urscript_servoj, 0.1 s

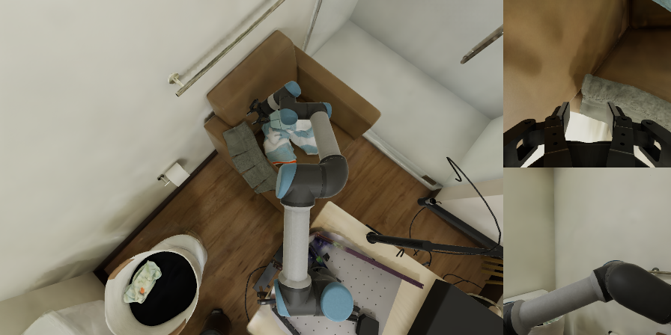R joints -236 -20 48 -106 -49 45, 694 -500 -56, 45 50 -74, -88 36 -30, 42. Camera 389 -60 1102, 13 -18 -98, -82 -57 0
servoj([-4.1189, -0.3529, 0.8457, -1.8519, -0.8590, 0.7879])
rq_move(128)

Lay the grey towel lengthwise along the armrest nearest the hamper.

servoj([-4.1384, -0.3715, 0.8407, -1.8143, -0.8634, 0.7668])
